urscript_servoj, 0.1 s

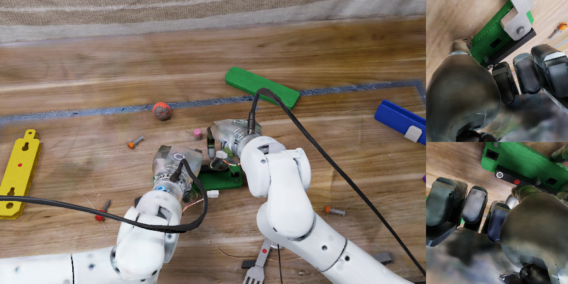R joints -30 -20 -40 -115 -69 -47 55, 556 -33 59, 10 31 -94, -97 25 -2, 0, tips -2 -155 236, -5 -159 236, 5 -144 145, 30 -140 147, 46 -147 132. L joints -4 41 100 -115 29 63 -6, 533 8 21, 24 -1 -97, 97 -5 24, 48, tips -50 137 236, -49 196 234, -22 150 141, 1 149 140, 15 160 128. Camera 29 42 881, 57 -9 -82, -15 -99 0
servoj([-0.5260, -0.3428, -0.6955, -1.9991, -1.2039, -0.8125, 0.9542]) # right
rq_move(255) # right
set_thumb([-0.002, -0.155, 0.236]) # right
set_index([-0.005, -0.159, 0.236]) # right
set_middle([0.005, -0.144, 0.145]) # right
set_ring([0.030, -0.140, 0.147]) # right
set_little([0.046, -0.147, 0.132]) # right
servoj([-0.0701, 0.7172, 1.7367, -2.0120, 0.5067, 1.0927, -0.1019]) # left
rq_move(126) # left
set_thumb([-0.050, 0.137, 0.236]) # left
set_index([-0.049, 0.196, 0.234]) # left
set_middle([-0.022, 0.150, 0.141]) # left
set_ring([0.001, 0.149, 0.140]) # left
set_little([0.015, 0.160, 0.128]) # left

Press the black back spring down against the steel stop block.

servoj([-0.5458, -0.3135, -0.7007, -1.9791, -1.2044, -0.8389, 0.9227]) # right
rq_move(255) # left
set_thumb([-0.050, 0.136, 0.236]) # left
